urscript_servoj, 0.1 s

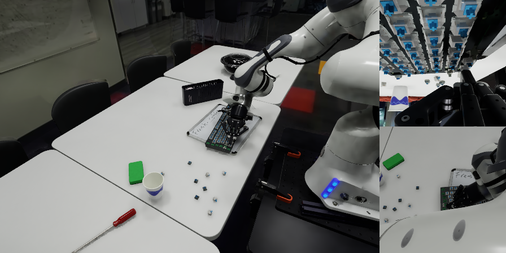R joints -87 63 41 -118 -13 126 -133, 367 -144 51, -9 77 -64, -100 -9 3, 2. Camera 154 567 689, 41 -68 -60, -87 -50 -2
servoj([-1.5136, 1.1013, 0.7207, -2.0627, -0.2301, 2.1933, -2.3132])
rq_move(248)

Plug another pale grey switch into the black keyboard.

servoj([-1.5650, 1.1533, 0.7299, -2.0371, -0.2215, 2.1523, -2.3913])
rq_move(254)
